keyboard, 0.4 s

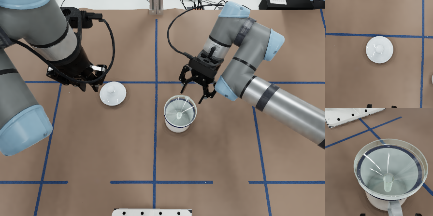R 109 701 307, -33 80 -50, -84 0 55, 73. L -192 501 250, 0 100 0, 100 0 0, 28. Camera 785, 0 94 35, 100 -1 0

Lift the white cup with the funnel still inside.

R> a4 f8 s5
